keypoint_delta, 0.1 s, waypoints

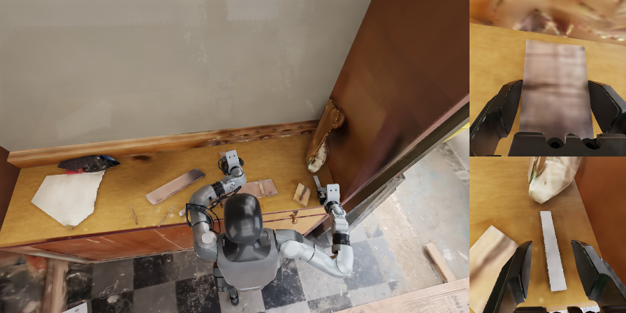R 373 1041 391, -3 53 85, 100 0 4, 41. L -46 1051 548, -24 56 79, 96 -1 29, 68. Camera 1907, -2 88 48, 100 2 0

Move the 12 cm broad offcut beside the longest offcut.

R500501499494497502503497503 L537501503459496491537495514
